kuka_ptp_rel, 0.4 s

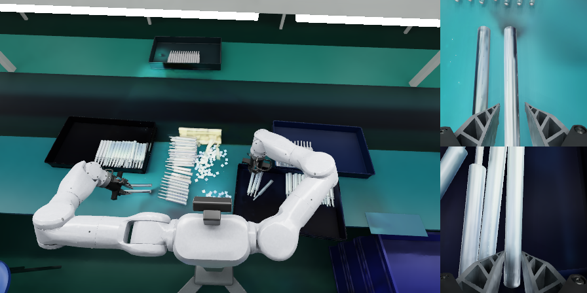R joints 13 -49 -38 -89 6 -37 63, 383 -199 25, -21 4 -98, 24 97 -1, 15. L joints 86 8 -51 -85 -33 -23 -63, 264 439 17, 2 -46 -89, -100 -4 0, 26. Camera -124 -16 1130, 52 0 -85, 3 -100 2

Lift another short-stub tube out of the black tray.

R: PTP_REL {A1 0.31, A2 -0.02, A3 0.07, A4 -0.15, A5 0.41, A6 0.08, A7 0.34}
R: GRIP(0.0)
L: PTP_REL {A1 -0.12, A2 0.59, A3 0.11, A4 -0.14, A5 -0.51, A6 -0.26, A7 -0.12}
L: GRIP(26.2)
